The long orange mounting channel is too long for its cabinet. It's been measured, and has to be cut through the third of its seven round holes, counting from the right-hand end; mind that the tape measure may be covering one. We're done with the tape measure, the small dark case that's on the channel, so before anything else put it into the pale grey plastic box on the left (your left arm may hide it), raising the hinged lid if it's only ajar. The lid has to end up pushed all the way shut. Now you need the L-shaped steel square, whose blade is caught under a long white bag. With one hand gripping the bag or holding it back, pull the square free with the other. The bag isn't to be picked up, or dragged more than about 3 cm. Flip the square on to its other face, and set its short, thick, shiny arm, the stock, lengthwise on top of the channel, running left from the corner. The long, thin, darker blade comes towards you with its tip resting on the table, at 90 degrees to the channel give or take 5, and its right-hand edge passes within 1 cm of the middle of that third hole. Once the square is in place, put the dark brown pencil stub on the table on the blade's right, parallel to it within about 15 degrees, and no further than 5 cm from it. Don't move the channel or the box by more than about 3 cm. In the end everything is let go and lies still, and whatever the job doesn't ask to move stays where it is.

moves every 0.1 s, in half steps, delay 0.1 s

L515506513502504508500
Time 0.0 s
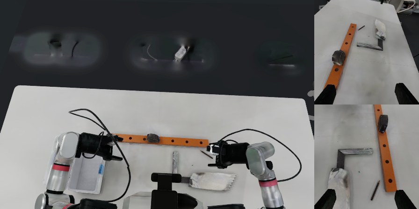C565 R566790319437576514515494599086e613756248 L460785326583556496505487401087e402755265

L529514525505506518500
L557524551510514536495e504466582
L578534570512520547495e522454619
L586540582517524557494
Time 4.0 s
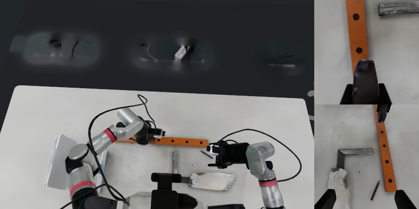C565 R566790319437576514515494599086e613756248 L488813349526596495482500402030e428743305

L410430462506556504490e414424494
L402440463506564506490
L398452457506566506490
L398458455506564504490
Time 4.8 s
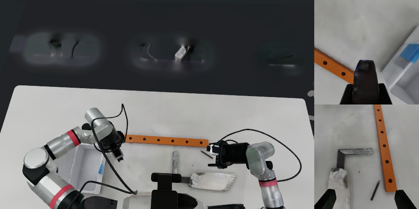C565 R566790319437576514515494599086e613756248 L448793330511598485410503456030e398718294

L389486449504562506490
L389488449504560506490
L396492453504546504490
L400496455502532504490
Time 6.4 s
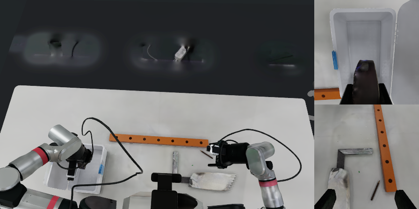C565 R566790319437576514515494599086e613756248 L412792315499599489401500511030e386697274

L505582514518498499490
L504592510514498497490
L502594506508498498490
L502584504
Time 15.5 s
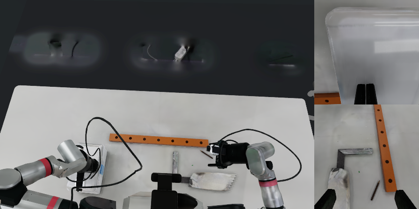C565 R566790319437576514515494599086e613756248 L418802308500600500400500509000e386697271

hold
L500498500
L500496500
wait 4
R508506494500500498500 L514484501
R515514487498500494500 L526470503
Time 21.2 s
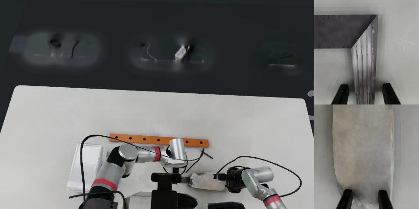C565 R593832294474596503511500599037e619746234 L526838319500600500400500508049e470746304

R498504500 L500504500e494494506
Le494494506
R500504498 Le492498504
R500504498 L498502500e490500502
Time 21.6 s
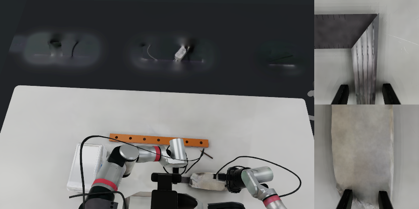C565 R593833294474596503512500599036e619746234 L526838319500600500400500509048e471746305

Le490500504
R498504498 L498500500500500500460
R498504498 L498498500500500500460
L500498500500498500465
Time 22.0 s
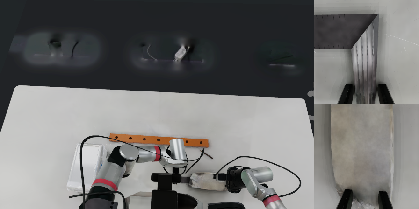C565 R593833294474596503511500599036e619746234 L526838319500600500400500509031e471746305

L500498500500498500475
L500498502500500500475
R500504498 L500498502500500500475
R500504498
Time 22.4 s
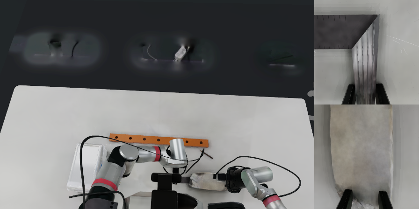C565 R593833294474596503511500599036e619746234 L526838318500600500400500508026e470746305

hold
R500502496
hold
L494500502
R500500496 L486500503
L468500504
R502502496 L454500504
R504504496 L432502505
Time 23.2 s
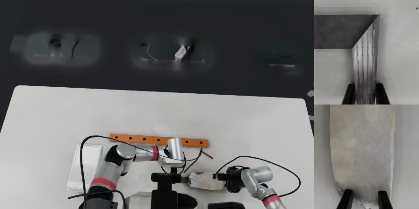C565 R593833294473596504511499599036e619746234 L522838319500600500400500508026e466745306

R504504496 L420502506
R500502498 L406502509
R498504500 L400500509
R498504500 L396500509
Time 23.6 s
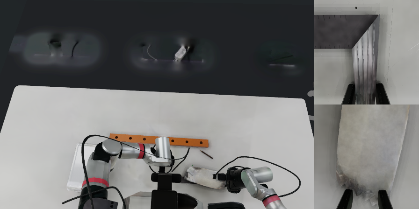C565 R593834294474596503512500599036e619747234 L506837320500600500400500508026e451743309

L396500507
R498502502 L396498507
R498504502 L396498507e409486482
R498504502 L406496507e419488478
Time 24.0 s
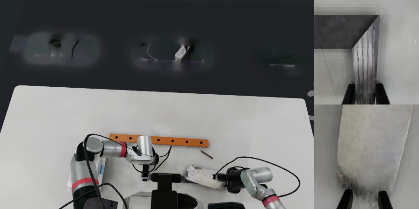C565 R593834293474596503512500599036e619747234 L486837322500600500400500509026e433739309

L416496504
L442496503
R500502502 L462498502
R498504502 L484500497
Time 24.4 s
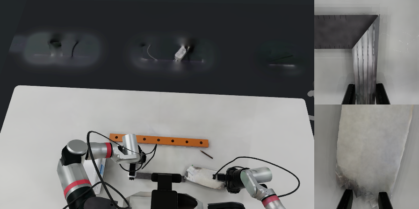C565 R593835294474596503511500599036e619747234 L471836324500600501400500508026e421737306

L494500496
hold
hold
hold
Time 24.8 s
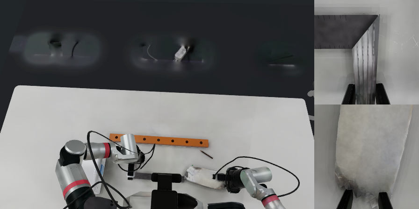C565 R593835294474596503511500599036e619747234 L470836324500600501400500508026e420736306

hold
R498488500500502500500 L496492500
R498472502500504502500 L494482502
R494446506492508510500 L496458508500500494490
R491428510485512519500 L501438512499500486490
R481424521475520529505 L509426518499498478490
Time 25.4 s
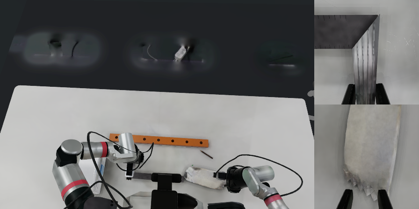C565 R591828294468595500516506599036e620745235 L469830324503600499400503508026e417732305

R475428525468526538505 L517422517497498472490
R468434532466530542507e511484562 L531422517496498468490
R464440534466532542500e509484562 L541426516496498466490
R461448530464530542506 L553430515496498466490
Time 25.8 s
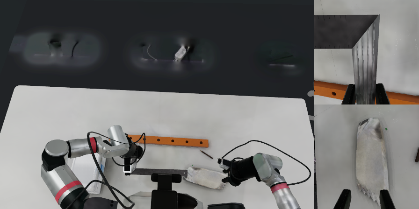C565 R584813298442581488529534589042e622743245 L474815326523597496403523507026e409724303

R456450532462530544500 L555434515496496466490
R450452535462532546506 L561440511496498466490e489506489
R448452535464532546500e488508541 L563444511496498466490e494514490
R450456533464530544506e492502536 L567446511494496464490
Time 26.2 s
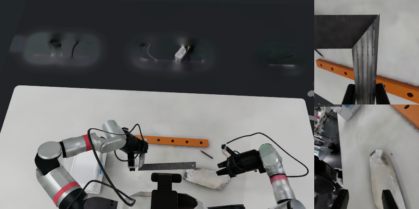C565 R575803304416553486531566568049e619746254 L486802328546589494411546505026e406722301

R452458534462530542500 L571446511494496464490
R448458533462530544505 L571448509494498464490
R445458531464530546500 L571448509494498464490
R447460531464530544500 L571448511494498466490
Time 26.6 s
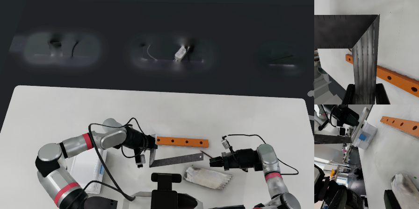C565 R564794311402521496517590541055e616750258 L499791330567574491426567501026e407726300

R447462531462532546500e485524483 L571448511494498466490
R445460529464532546500e487522473 L571446509494498464490
R443466523462530544500 L571448509494496464490
R439462521464530544500 L565452509494496466490
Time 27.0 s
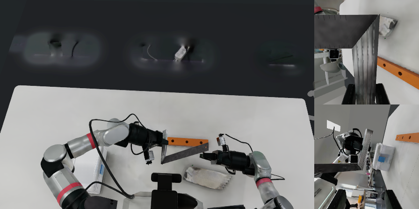C565 R553786318402490518493599513056e612756254 L513780332583555490444583497026e410733301

R439460521466528544500 L558456507495498470490e532548494
R437460517474522535500 L542468506497498480490
R433462515479518525500 L530478503497500486490
R446470511489510515500 L514490501500500492490
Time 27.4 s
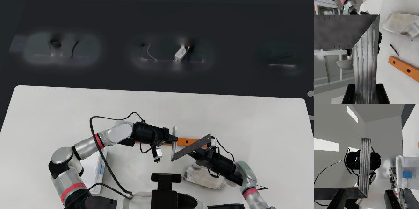C565 R540778322413472540467594495056e607762245 L523773333591539490460591494026e415740300

R460478504494504508500 L506496500
R482490503
R494494500 L502496500
L502496500
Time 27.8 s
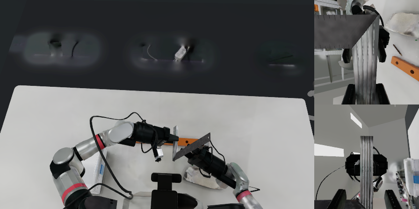C565 R533774323416469544462592493056e604764242 L524772333592538490462592494026e416741300

L502496500
hold
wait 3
R490496500
R482494503
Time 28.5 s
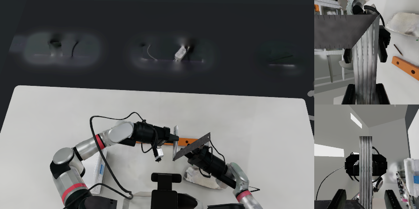C565 R533774324416469544462592493056e604764242 L524772333592537490462592494026e416741300

R468488502502498500494
R458484504504498500494
R462482502502500500493
R470486501
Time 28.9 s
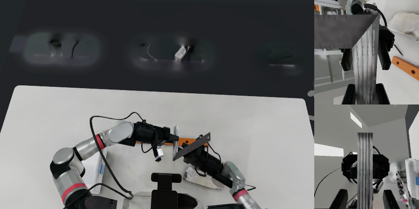C565 R527772325416469544462592493050e603765243 L524772333592537490462592494026e416741300

R480492501
R486496501
R492498500502500500460
R496498498502498500460
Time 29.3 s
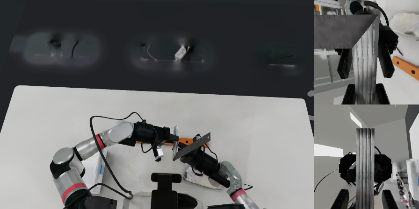C565 R523770325416469544462592494035e602766244 L524772333592537490462592494026e416741300

R498498500502498500466
R498500500502500500475
R498500498500500500475
R498500498500500500475
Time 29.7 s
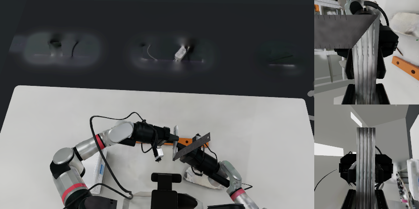C565 R523770325416468543462592494026e602766244 L524772333592537490462592494026e416741300

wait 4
L502502500500500500525
L502502500500500500525
L500500500500500500521
hold
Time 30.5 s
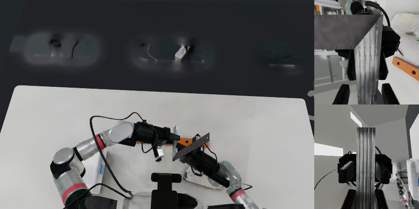C565 R523771325416469543463593494026e601766244 L525771333592537490463593494048e416741300

hold
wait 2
L482496503
L468492504
R500502502504498498490 L434488501
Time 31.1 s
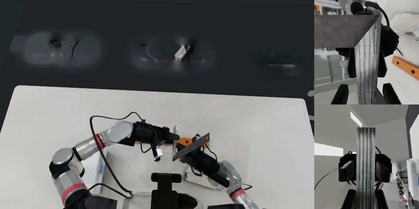C565 R523770325416469543462592494026e602766244 L523771334592537490463593494049e414741299

R498506504506496494490 L408488499
R492516510515490481490 L382500494
R489524515525482473490 L373510486
R487530523534476464490 L369526478
